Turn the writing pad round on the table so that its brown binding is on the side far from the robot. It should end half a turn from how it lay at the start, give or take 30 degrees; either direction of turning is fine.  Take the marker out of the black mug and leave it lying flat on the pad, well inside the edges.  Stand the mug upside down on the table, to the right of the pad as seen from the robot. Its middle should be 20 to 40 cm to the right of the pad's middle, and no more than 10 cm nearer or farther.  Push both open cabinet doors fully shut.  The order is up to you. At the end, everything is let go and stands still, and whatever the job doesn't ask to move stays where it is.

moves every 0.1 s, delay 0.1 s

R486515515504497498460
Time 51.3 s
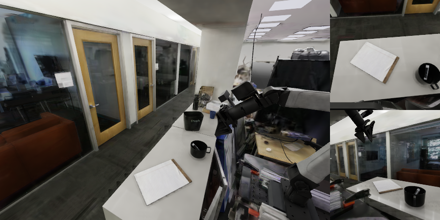C522 R560582385438569537553502585073

R473531529509495496460
R465551537510492491460
R470569539509492485462
R473575539510492483484
R476574541511492483500
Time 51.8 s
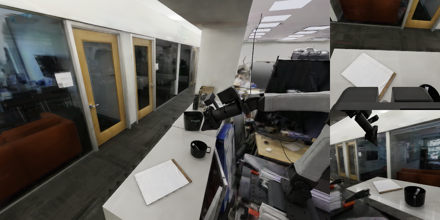C522 R542592400433561542545489589000

R476572541511493484500
R476570542512493484500
R474564544513493486500
R470556546514492488500
R470553547514492489500
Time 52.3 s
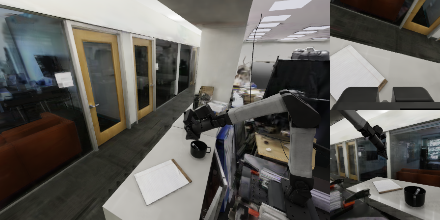C522 R527616416436562545532469589000

R470554547514492488500
R471557546514492488500
R471559545514492488500
R473561544514492488500
R474563543514493488500
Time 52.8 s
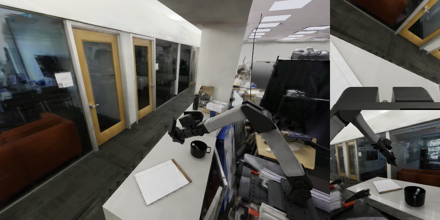C522 R510634434435559549518450585000

R479569538512494489500
R485575533510495490500
R497572520506497491500
R506566511503499492500
R509558505501500494500
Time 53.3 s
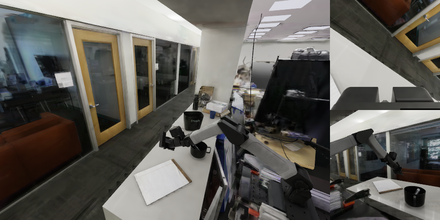C522 R501657445436557551508439579000

R508552505500500496500
R509540503499501496500
R511531502499501496500
R511523502499501497500
R510520502499501497500
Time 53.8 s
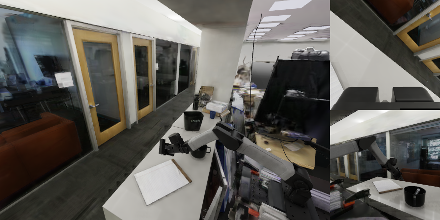C522 R501665446435556551507438578000

R511522501498501496500
R511522501498501496500
R510520501498501496500
R508516500499501497500
R504508499
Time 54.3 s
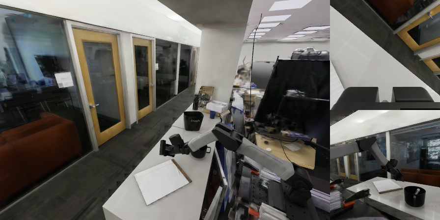C522 R503669446437559551506438579000

R501502499
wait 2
R500505498499500499500
R500513496
R500518497
R500523497
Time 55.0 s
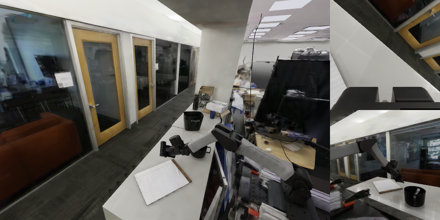C522 R504672446438560551506439579000

R499521497
R497516498
R496511499
R495510500
R498516498499500500500
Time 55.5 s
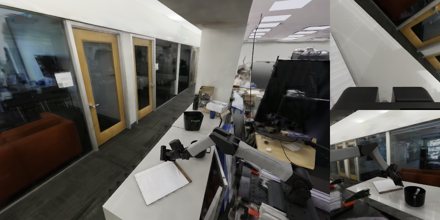C522 R504679446439560551506439579000

R501521496
R505526491497499497500
R510529487495499495500
R514532482493499492500
R517536476491499489500
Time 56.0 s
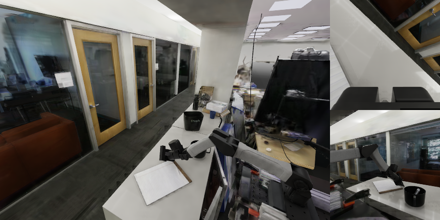C522 R503679447438559552506438578000

R523534469488498485500
R528531465486499481500
R536528457482499478500
R540525453480500477500
R542525449480500477500
